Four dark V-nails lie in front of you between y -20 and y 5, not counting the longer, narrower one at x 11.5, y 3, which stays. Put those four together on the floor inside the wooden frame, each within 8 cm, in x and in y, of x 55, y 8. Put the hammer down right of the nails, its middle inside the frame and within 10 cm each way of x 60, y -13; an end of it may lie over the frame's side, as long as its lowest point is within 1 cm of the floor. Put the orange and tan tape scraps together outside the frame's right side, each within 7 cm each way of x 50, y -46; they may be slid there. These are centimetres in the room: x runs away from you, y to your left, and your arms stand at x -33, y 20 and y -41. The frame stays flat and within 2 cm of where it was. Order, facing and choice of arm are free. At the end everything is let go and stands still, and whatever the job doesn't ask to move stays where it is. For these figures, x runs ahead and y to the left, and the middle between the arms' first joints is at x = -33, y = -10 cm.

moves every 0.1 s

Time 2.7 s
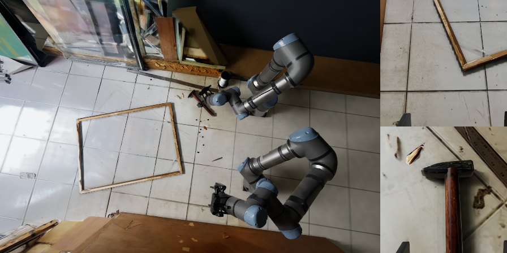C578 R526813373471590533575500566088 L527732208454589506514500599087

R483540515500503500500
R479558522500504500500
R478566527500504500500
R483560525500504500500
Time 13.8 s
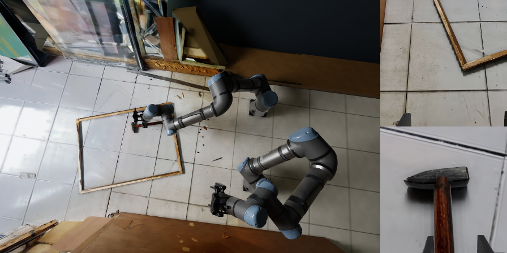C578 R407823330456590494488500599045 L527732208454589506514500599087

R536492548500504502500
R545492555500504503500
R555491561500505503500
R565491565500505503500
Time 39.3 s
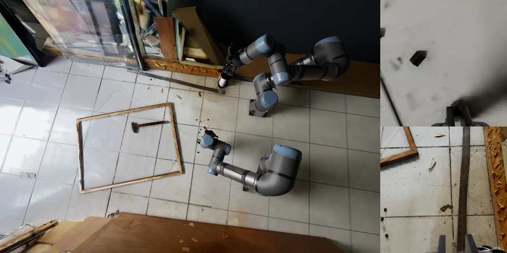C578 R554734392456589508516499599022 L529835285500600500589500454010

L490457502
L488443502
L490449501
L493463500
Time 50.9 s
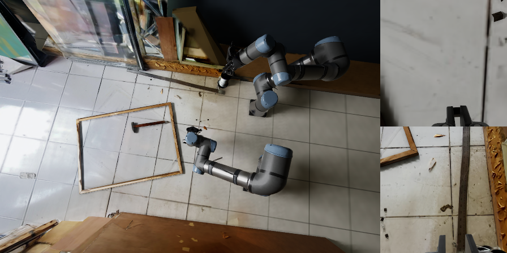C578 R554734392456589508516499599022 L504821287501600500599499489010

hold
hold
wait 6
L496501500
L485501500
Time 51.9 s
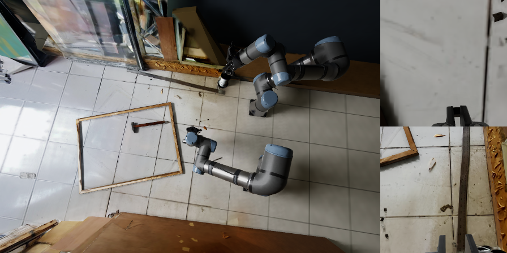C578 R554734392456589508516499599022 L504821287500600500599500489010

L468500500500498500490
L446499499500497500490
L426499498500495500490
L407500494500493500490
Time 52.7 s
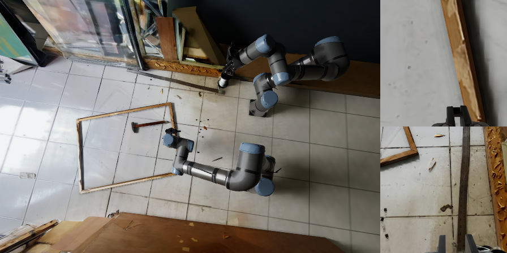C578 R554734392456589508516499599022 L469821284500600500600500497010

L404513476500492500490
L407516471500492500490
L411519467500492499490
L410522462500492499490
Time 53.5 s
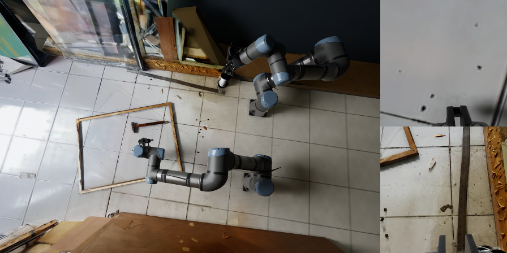C578 R554734392456589508516499599022 L421831267500600500599500511010

L463516474500496500490
L477511483500497500490
L487507490
L494504495
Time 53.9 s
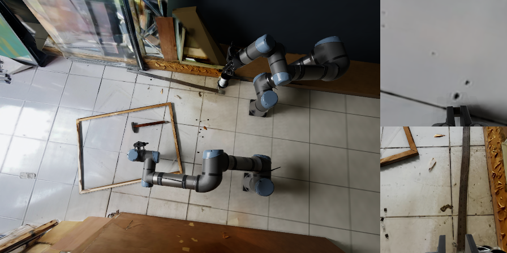C578 R554734392456589508516499599022 L414834262500600500599500514010

L497503497
L499502499
hold
hold
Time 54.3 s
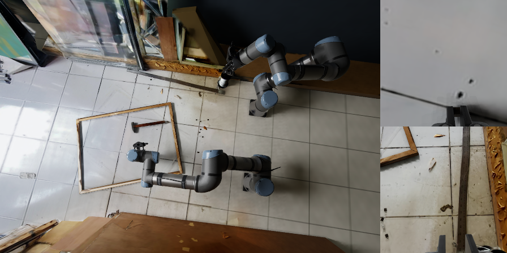C578 R554734392456589508516499599022 L413834262500600500599500515010

hold
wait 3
L500499500500500500516
L500499500500500500516
L500493500500500500516
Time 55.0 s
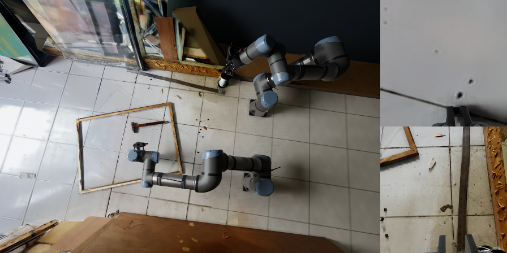C578 R554734392456589508516499599022 L414834262500600500599500515014

L500487500500500500516
L500485500500500500508
L500486500
L499488500
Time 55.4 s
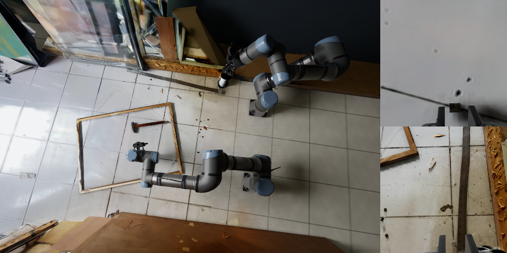C578 R554734392456589508516499599022 L414832262501600500599499515026

L499492500
L499494500
L499495500
L499495500
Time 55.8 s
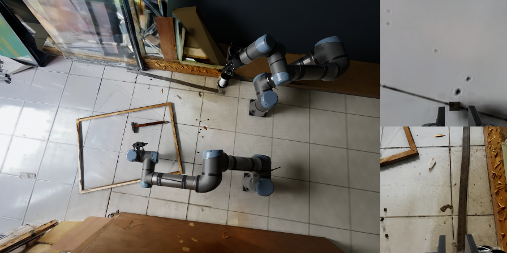C578 R554734392456589508516499599022 L414832262501600500599499515026

L499496500
L499497500
hold
hold
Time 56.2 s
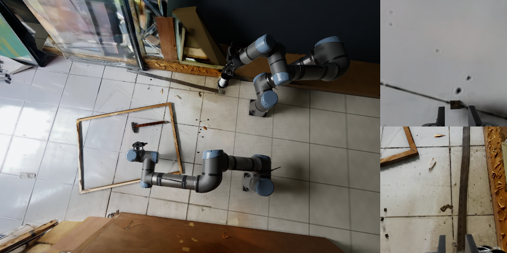C578 R554734392456589508516499599022 L414830262500600500599500515026

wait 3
L502500502
L508498508
L518495517500499500500
L530492529500498500500
L544488540500497500500
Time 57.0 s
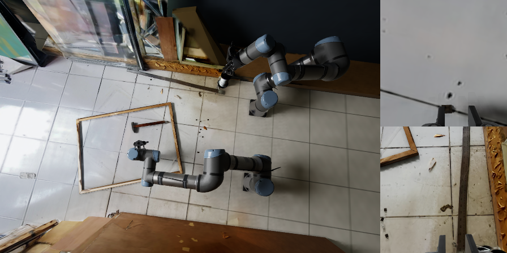C578 R554734392456589508516499599022 L416829264500600500599500515026

L558485549500495500500
L573483556500495500500
L588483560500494500500
L603483561500493500500
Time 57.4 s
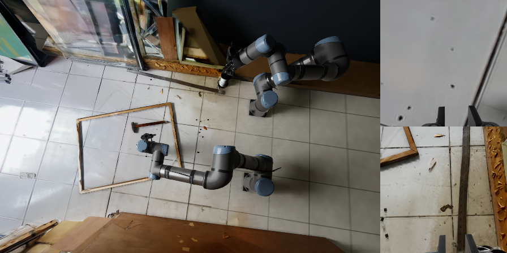C578 R554734392456589508516499599022 L433825278500600500598500520026

L616485559500493500500
L593489544500494500500
L601491540500494500500
L609493536500494500500
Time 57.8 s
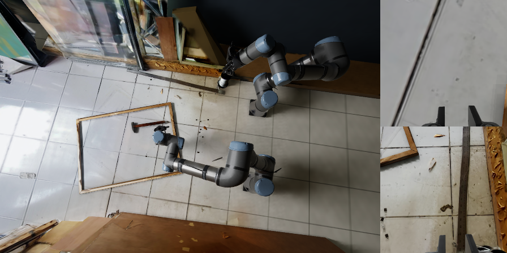C578 R554734392456589508516499599022 L457821290500600500597500525026

L624496533500494500500
L601497525500495500500
L607500520500495500500
L610502515500495499500
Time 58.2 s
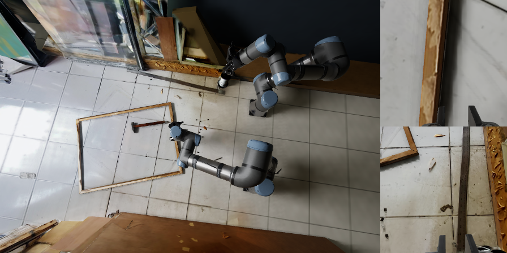C578 R554734392456589508516499599022 L483820297500600500595500530026

L617505511500494499500
L619506506500494500500
L613508502500495500500
L601509498500495500500
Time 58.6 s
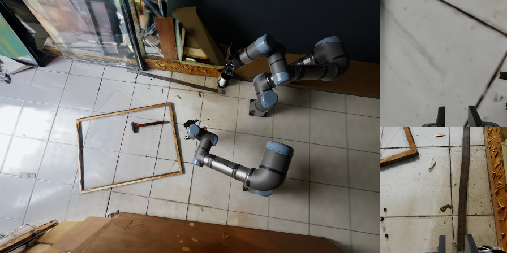C578 R554734392456589508516499599022 L510821299500600500594500534026

L583509496500496500500
L562507495
L540505496
L524504498
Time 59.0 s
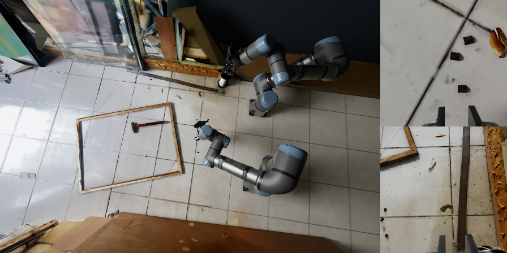C578 R554734392456589508516499599022 L527822298500600500593500537026

L513503499
L507502500
L504502500
L502501500
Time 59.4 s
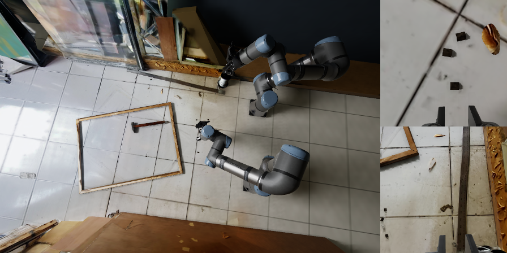C578 R554734392456589508516499599022 L529823298500600500593500537026

L502501500
hold
hold
hold
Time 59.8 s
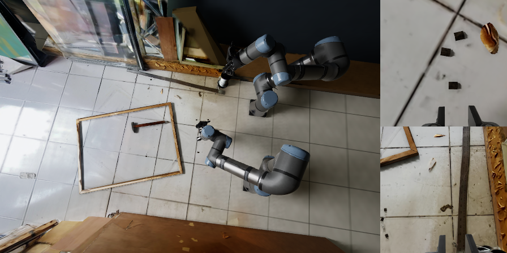C578 R554734392456589508516499599022 L529823298500600500593500537026

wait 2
L497513503500498500500
L495536510500495500500
L495549513499493500500
L497545512499494500500
L498533508499495500500
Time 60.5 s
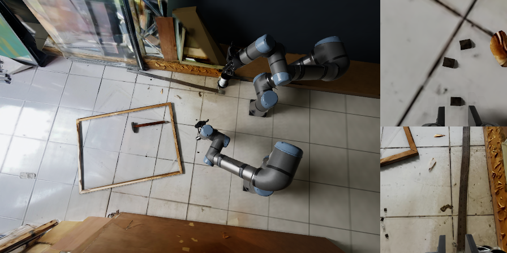C578 R554734392456589508516499599022 L528832301500600500591500541026

L500520505
L500511502
L501506501
L501503500
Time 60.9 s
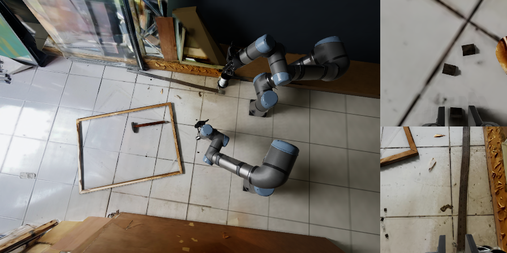C578 R554734392456589508516499599022 L528835301499600500590501543026

hold
hold
hold
hold
hold
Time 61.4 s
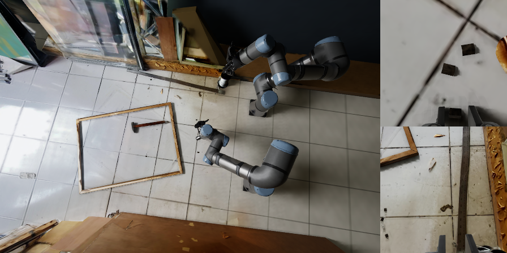C578 R554734392456589508516499599022 L528835301500600500590500543026

L500500500500501499474
L500500500500501499474
L499500500500501500474
hold
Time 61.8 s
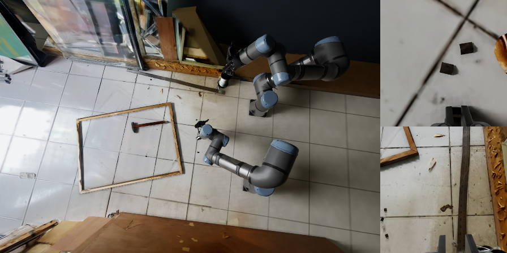C578 R554734392456589508516499599022 L528836301500600499590500543011

L498499500501500500488
L499499500501499500489
L499499500501499500489
L499500500500499500489
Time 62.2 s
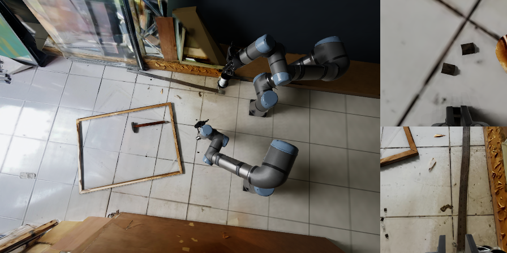C578 R554734392456589508516499599022 L528836301500600500590500543011

hold
hold
hold
hold
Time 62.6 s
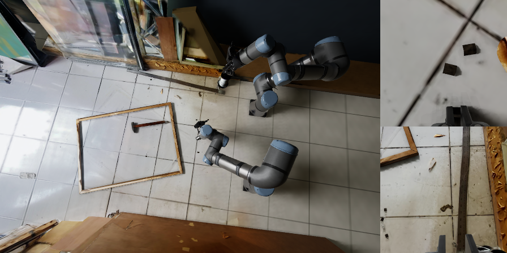C578 R554734392456589508516499599022 L528835301500600500590500543011

hold
L497486501
L492458502
L489443502
L490447502
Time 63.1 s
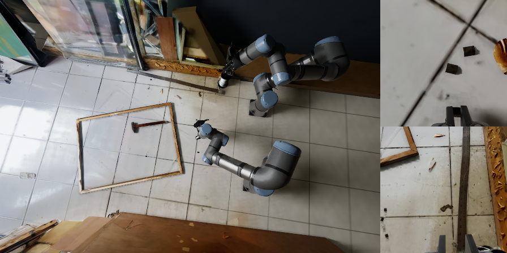C578 R554734392456589508516499599022 L526829302501600499590500543011

L493461501
L496477500
L498488500
L499494500
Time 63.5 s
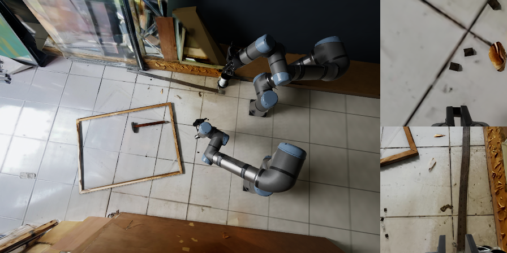C578 R554734392456589508516499599022 L525821302501600499590500543011

L499497500
hold
hold
hold
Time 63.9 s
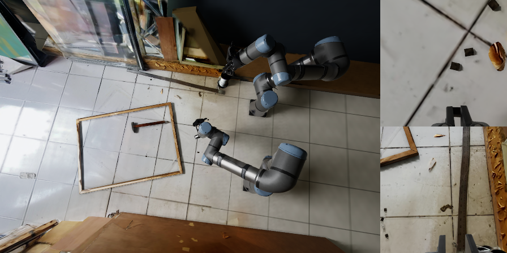C578 R554734392456589508516499599022 L525821302500600500590500543010

hold
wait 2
L501502499
L501502499
L501502499
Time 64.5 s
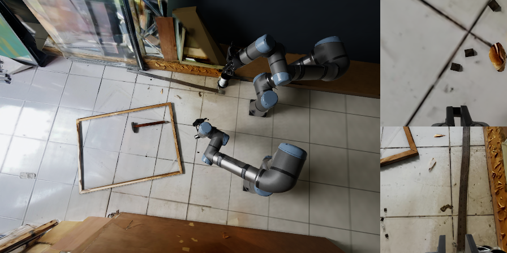C578 R554734392456589508516499599022 L525821302500600500590500543010

hold
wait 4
L496499501
L484498502500501500490
L465497503500502500490
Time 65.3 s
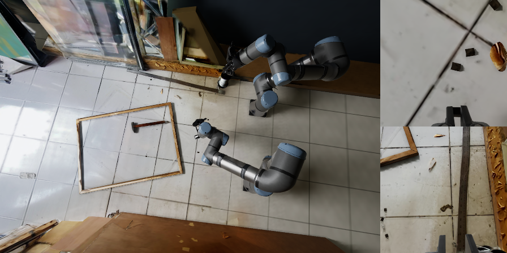C578 R554734392456589508516499599022 L525821302501600500590500543010

L442495504500504500490
L418495504500505500490
L397496501500506500490
L379498496500506501490
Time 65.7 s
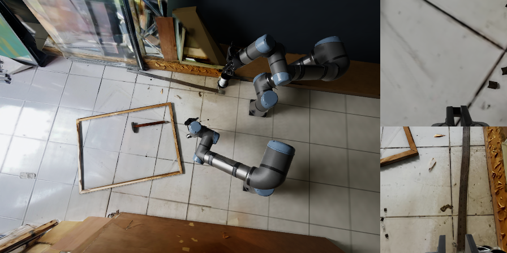C578 R554734392456589508516499599022 L506820303501600500592500540010

L365501489500507501490
L393502489500506501490
L387505482500506500490
L383509473500507500490
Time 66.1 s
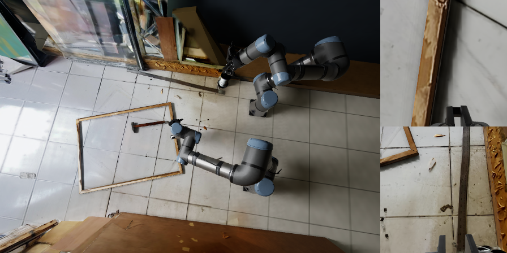C578 R554734392456589508516499599022 L478821300500600500594500535010

L373514464500507500490
L398512468500506500490
L398516461500506500490
L400519454500507500490
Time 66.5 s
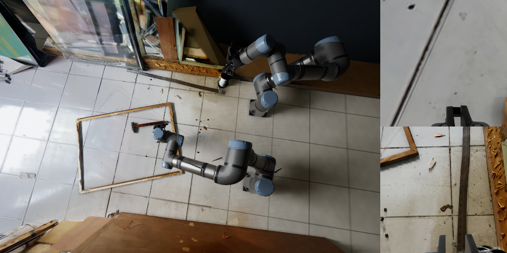C578 R554734392456589508516499599022 L451824292500600500596500530010

L398522447500507500490
L401524442500507500490
L411525441500507500490
L425524444500506500490
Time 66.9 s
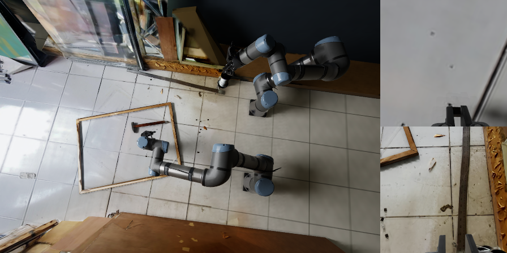C578 R554734392456589508516499599022 L427829279500600500597500524010

L441521452500505500490
L458516463500503500490
L474510476
L485506486
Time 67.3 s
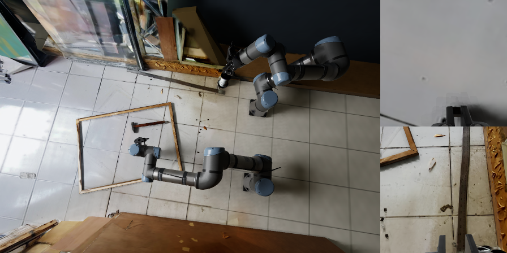C578 R554734392456589508516499599022 L416834269500600500598500521010

L492503493
L496501497
L498500499
hold
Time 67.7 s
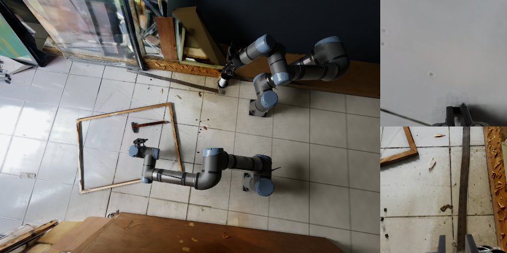C578 R554734392456589508516499599022 L415834268500600500598500521010

hold
hold
hold
L500500500500500500515
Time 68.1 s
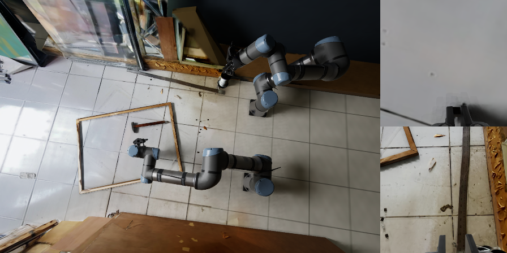C578 R554734392456589508516499599022 L414834268500600500598500521010

L500500500500500500515
L500494500500500500515
L500488500500500500515
L500486500500500500508
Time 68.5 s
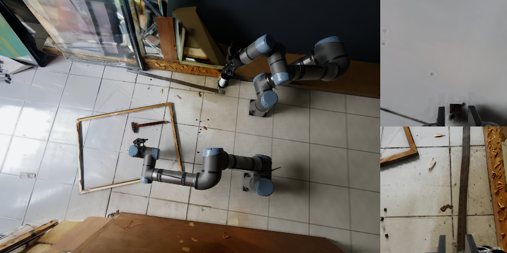C578 R554734392456589508516499599022 L415834268500600500598500521025

L500487500
L500488500
L499491500
L499493500
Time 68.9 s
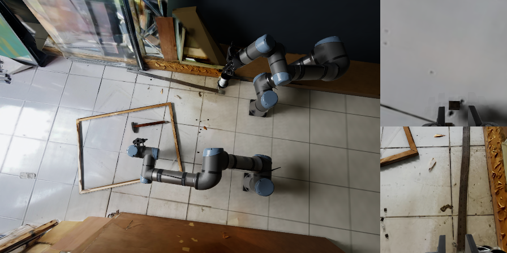C578 R554734392456589508516499599022 L415832268501600500598499521025

L499495500
L499495500
L499496500
L500497500
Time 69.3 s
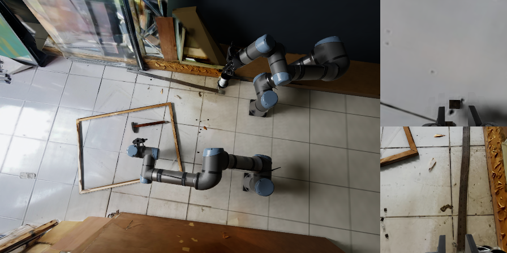C578 R554734392456589508516499599022 L415831268501600500598500521025

L500498500
hold
hold
hold
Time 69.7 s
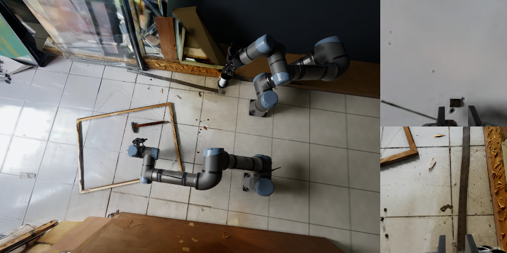C578 R554734392456589508516499599022 L414830268500600500598500521025

L500502500
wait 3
L502501503
L509499510
L520496521
L535491534
L550485547
L567482557500499500500
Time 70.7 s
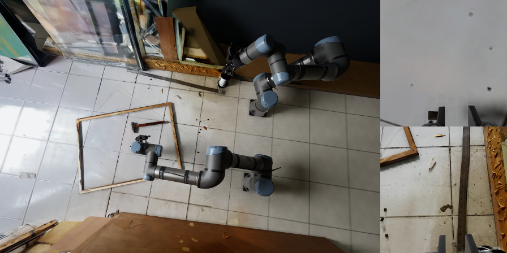C578 R554734392456589508516499599022 L420830273500600500598500521025

L584481564500498500500
L600481568
L616482568500497500500
L593486551
